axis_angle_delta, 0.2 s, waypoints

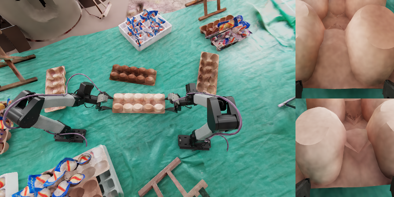R 228 -223 60, -3 87 -50, 100 1 -3, 70. L 217 162 52, 2 -83 -55, -100 -4 3, 70. Camera -67 -127 888, 37 4 -93, 6 -100 -2

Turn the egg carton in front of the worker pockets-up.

right position: 2.8 3.2 4.0; rotation: 0.92 -0.20 0.35 8.8; gripper: 7.0
left position: 3.1 -0.8 4.0; rotation: -0.63 -0.35 -0.69 9.4; gripper: 7.0
